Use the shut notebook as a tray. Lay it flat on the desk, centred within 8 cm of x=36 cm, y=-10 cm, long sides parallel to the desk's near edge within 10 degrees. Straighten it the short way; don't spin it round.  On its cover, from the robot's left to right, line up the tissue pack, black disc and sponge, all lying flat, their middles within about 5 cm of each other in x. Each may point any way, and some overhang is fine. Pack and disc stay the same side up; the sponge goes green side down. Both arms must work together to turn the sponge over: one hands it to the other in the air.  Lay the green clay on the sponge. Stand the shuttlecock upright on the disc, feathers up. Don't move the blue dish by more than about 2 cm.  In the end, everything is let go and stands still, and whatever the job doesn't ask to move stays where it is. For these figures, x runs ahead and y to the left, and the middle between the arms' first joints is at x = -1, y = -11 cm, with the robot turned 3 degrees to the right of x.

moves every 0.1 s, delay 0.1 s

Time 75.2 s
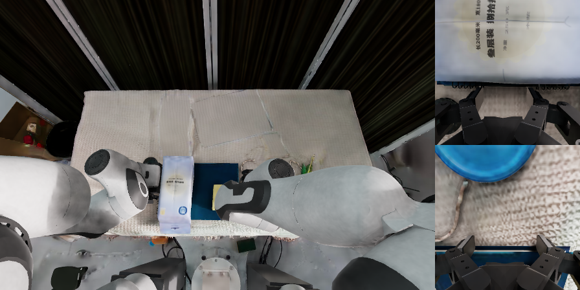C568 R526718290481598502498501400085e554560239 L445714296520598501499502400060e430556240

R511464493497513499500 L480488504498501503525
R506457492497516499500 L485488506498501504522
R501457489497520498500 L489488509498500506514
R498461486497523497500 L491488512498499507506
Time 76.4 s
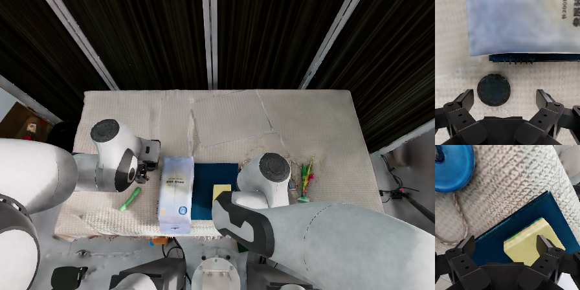C568 R520702291487599505435496424085e552553221 L438710316504600503496503400085e429559245

R491493486496529496500 L497513514497498504500
R490494487496529496500 L497509506497498503500
R490495488496530496500 L497506499497498502500
R489496488495530496500 L496503495497498501500
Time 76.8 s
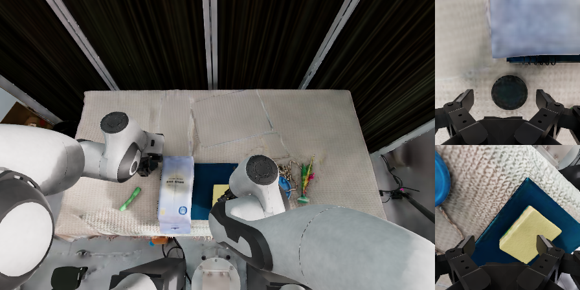C568 R516702289490599506418495443085e551553220 L438713321501600502496502400085e428562250

R488497490495530495500 L496501494497499501500
R488498491495530495500 L496500493497499501500
R488500492495528496500 L497500494
R489502492496525496500 L498499496
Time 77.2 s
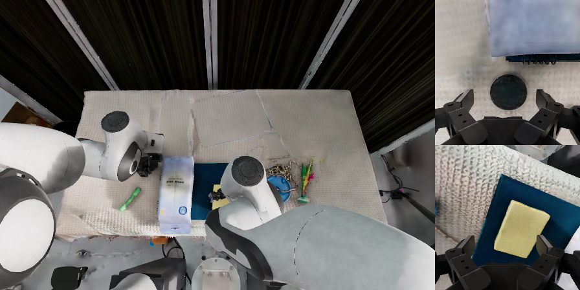C568 R512701288495600505405496469085e551553220 L437714321501600501497501400085e428562251

R491504492496522497500 L499499498
R492504492496520497500 L500498499
R493504493496519497500
R494503494496518496500
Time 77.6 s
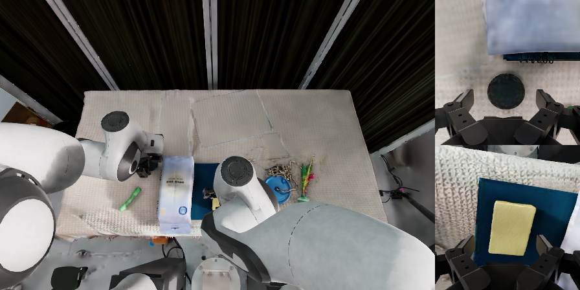C568 R507702287496600503400497491085e549553221 L437714320500600500497500400085e428562251

R495503494496516496500
R495502493497512496500
R496501493497509497500e489500495
R497500493498507497500
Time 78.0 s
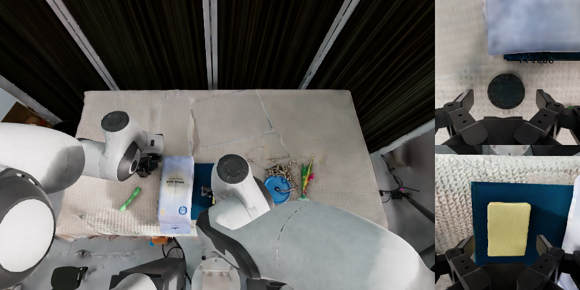C568 R507702287498600502400498500085e547554221 L437714320500600500497500400085e428562251

R498499493498506497500
R499500493498505498500e501499499
R499500493497504499500e505499501
R501500494497504499500e507499503
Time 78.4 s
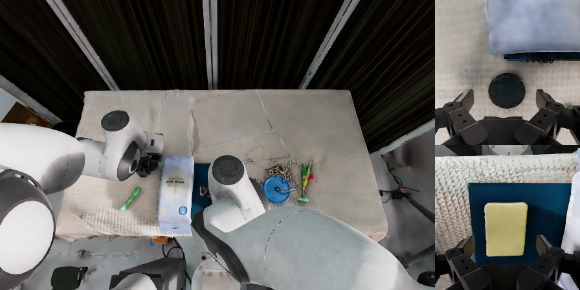C568 R506702287499600502400499502085e544554220 L437714320500600500497500400085e429562250

R502500496498503499500e508499503
R501499497e507499503
Re507499503
Re507499503
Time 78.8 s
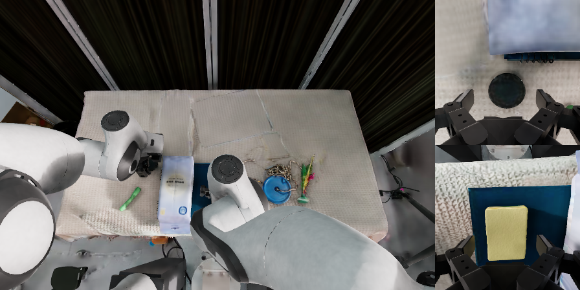C568 R506703286500600500400500505085e544554220 L437714320500600500497500400085e429562250

Re507499503
Re507499502
R499499499e507499502
Re507499502
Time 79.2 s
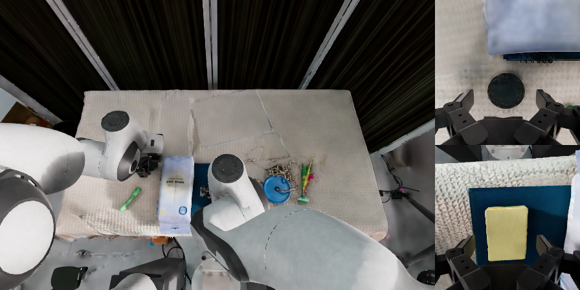C568 R506703286500600500400500505085e544554220 L437714320500600500497500400085e429562250

Re507499502
Re506499502
Re506499502
Re506499502
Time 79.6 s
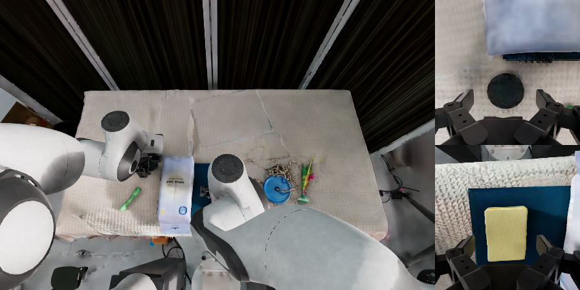C568 R506702286499600500400499505085e543554220 L437714320500600499497499400085e429562250

Re506499502
Re505499502
Re505499502
Re505500502
R500508498500498500500 L499503499
R499516496500497500500 L497507499
R499521496500497500500 L497509499
R500524498 L497512500
R501526501 L497511502
R502525503 L498510503
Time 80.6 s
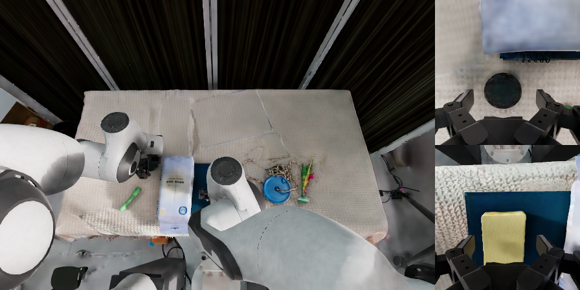C568 R505706284499600498400499503085e542555221 L437714319500600499498499400085e429562250

R502520504e475510508 L499509504
R501514505e479508505 L500509504
R500510506 L500509504
R499507508503498499500 L499509504
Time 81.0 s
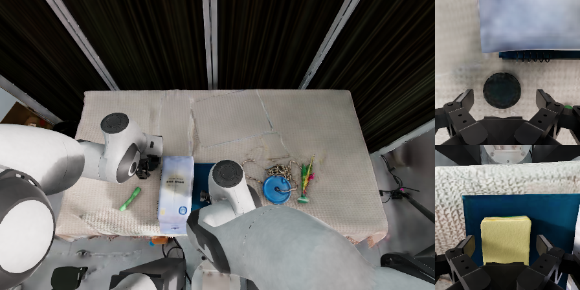C568 R506710283499600497400499503085e538557223 L437715319500600499498499400085e428562251

R499506508503499499460 L499508503501500500460
R500505508503499499460 L499506503500500500460
R500505506502499499460 L500503503500500500460
R500504504501499500460 L500500504500500500460
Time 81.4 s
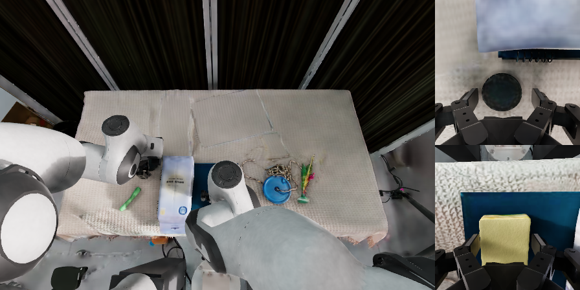C568 R506710284499600499400499503067e536557223 L436717319500600500498500400069e428563252

R500503502500500500460 L500499504500500500460
R501502502500500500460 L500499503500500500460
R500501501500500500460 L500499501500500500460
R500501501500500500460 L500500500500500500460
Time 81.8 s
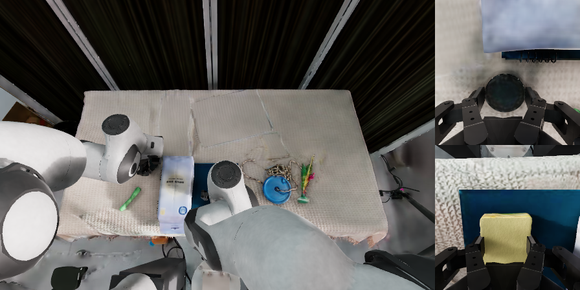C568 R505711285499600500400499502052e535558224 L436717320500600500498500400055e428563253

R500500501500500500460
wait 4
R504498503 L500493499
R508495505 L500487499
R516495509 L500479499
R522496512 L500473498
